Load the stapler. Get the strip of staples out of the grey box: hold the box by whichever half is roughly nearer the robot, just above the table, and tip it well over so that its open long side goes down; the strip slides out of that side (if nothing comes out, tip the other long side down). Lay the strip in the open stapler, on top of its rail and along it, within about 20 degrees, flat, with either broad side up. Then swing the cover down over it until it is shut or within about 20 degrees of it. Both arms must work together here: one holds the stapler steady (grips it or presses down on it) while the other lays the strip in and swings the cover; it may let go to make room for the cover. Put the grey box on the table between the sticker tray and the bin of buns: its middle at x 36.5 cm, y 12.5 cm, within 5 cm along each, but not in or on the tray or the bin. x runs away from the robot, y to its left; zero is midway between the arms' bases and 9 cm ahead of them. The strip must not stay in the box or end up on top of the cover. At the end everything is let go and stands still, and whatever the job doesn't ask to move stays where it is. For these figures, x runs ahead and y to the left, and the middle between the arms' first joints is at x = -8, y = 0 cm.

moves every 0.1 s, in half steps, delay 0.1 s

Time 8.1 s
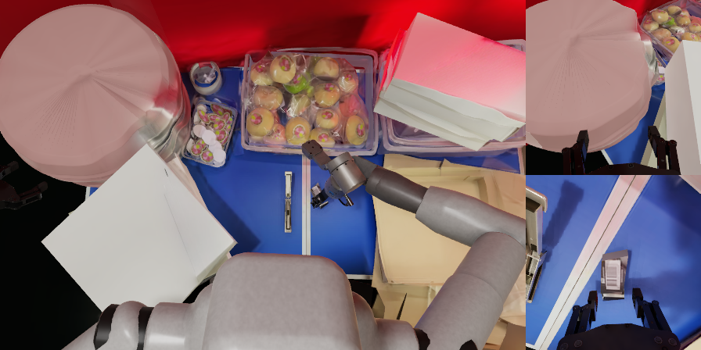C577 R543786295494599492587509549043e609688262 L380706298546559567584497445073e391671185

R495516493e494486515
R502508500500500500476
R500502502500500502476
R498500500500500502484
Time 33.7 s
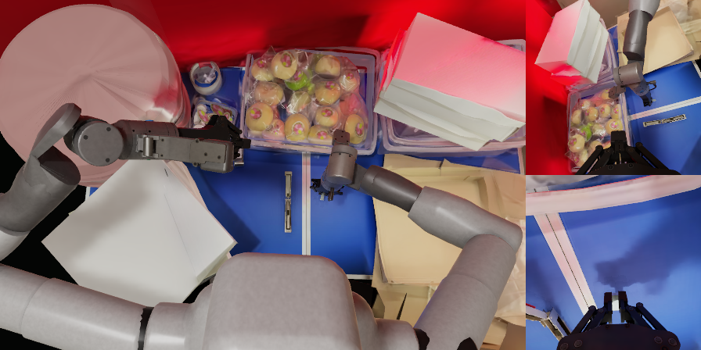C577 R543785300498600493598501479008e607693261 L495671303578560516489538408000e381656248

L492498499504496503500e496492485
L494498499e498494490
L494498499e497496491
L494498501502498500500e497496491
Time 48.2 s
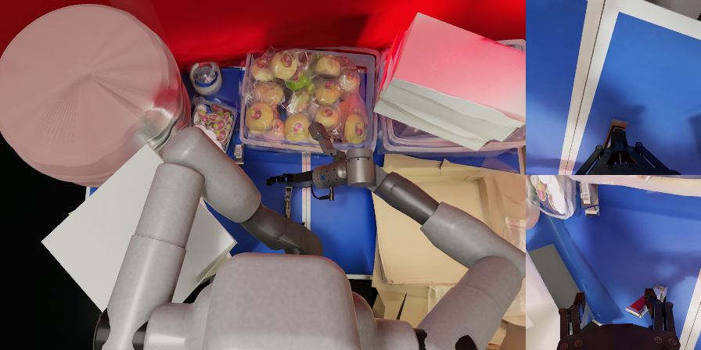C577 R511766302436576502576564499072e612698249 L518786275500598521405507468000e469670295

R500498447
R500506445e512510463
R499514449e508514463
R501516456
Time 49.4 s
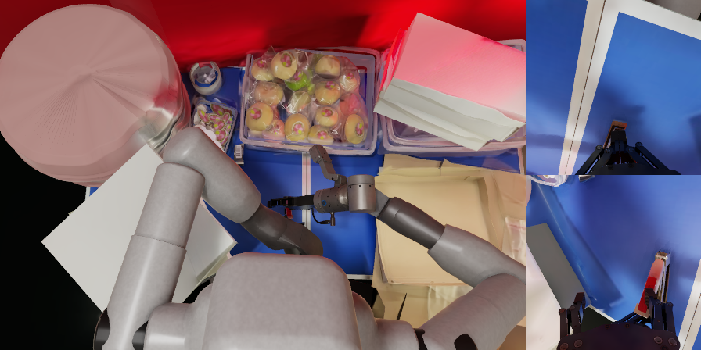C577 R511767289436577502577564499072e616699240 L518787275500598521405507468000e468669295

L500500500
L500498500
hold
L494484499
L488468496
R498502498 L484448498496500497500e454478513
R499504496 L482438499495500495500e437474515
R498510488 L482434501493500495500
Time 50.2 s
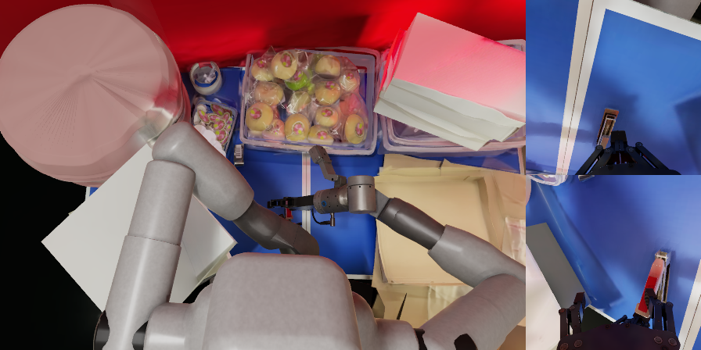C577 R511768288436577502577564499072e617699240 L514778274501598519405507468000e462665297

R498514484 L484432502493502495500
R499516482 L485440506495500495500
R500514486 L487448504494500497500
R500512488 L493470503e467488501
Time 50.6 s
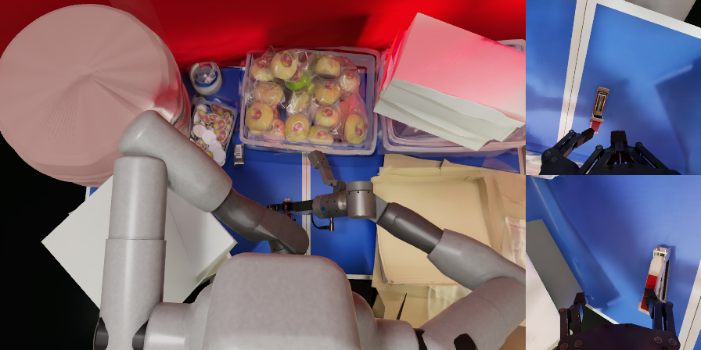C577 R511770286436576502576564499072e617700239 L510768274503599514405507469000e453658298

R500512490 L501488504e482506501
R499508494 L503498496
R500504498 L502498498
hold
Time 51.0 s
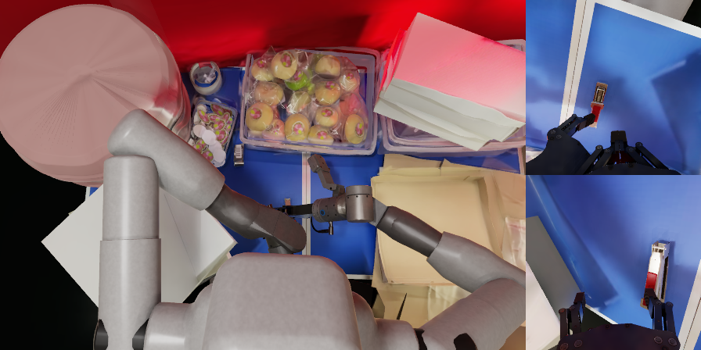C577 R510772284435576501576565499072e617700238 L510765275503599513405507469000e450657298

hold
R510486503
R519470507
R532454515
R540446518
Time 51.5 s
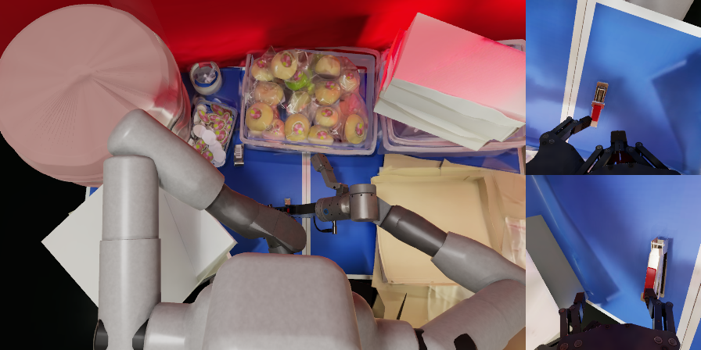C577 R513768284435576501576565498072e619697237 L510765275503599513405507469000e449657298

R541448520 L500500500500500498540
R541452520 L500500500500500498540
R526472514 L500500498500500500540
R511490508e501502494 L500500500500500500540
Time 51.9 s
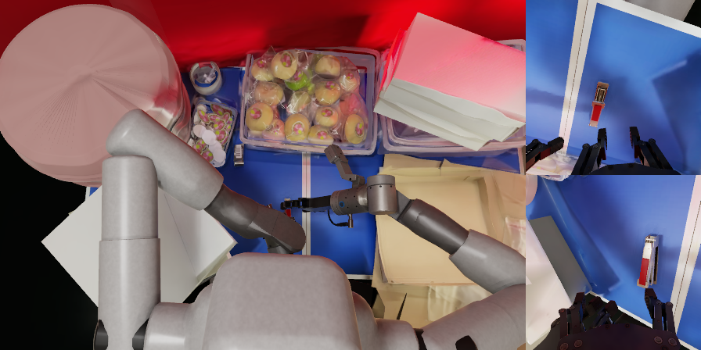C577 R520759287435576501576565498072e623691236 L510765275504599513405508469035e449657298

R502498500e497508495 L500500500500500500531
L500500500500500500518
L500500500500500500506
hold
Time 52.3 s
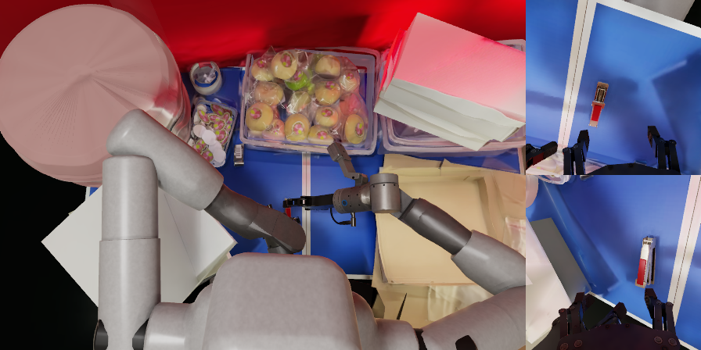C577 R521758287435576501576565498072e623691235 L510765275504599513405508469072e449657298

hold
hold
hold
hold
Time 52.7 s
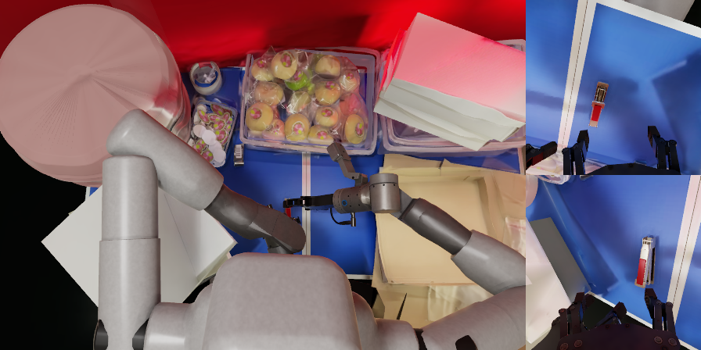C577 R521758287436576501576565499072e623691235 L510765275504599513405508469072e449657298

hold
hold
hold
hold
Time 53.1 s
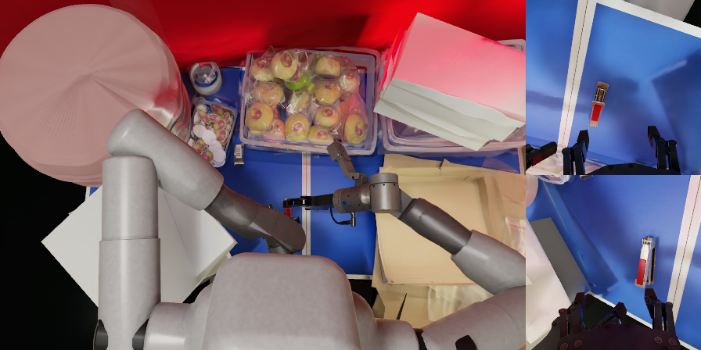C577 R521758288436576502576564499072e623691235 L510765275504599513405508469072e449657298

hold
hold
hold
hold
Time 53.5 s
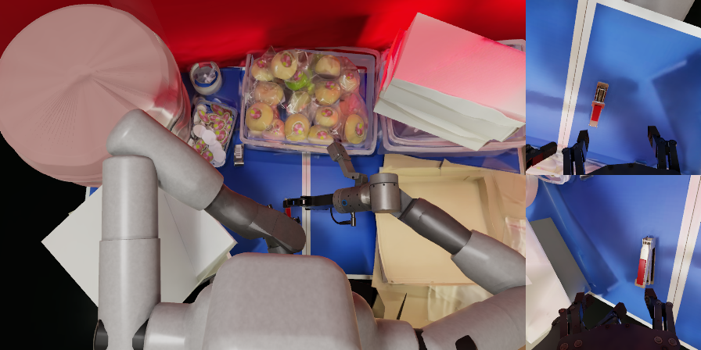C577 R521758288436576502576564499072e623691235 L510765275504599513405508469072e449657298

hold
hold
hold
hold
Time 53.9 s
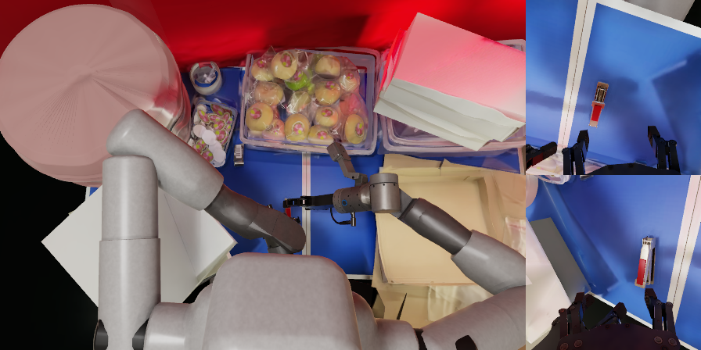C577 R521758288436576502576564499072e623691235 L510765275504599513405508469072e449657298

done
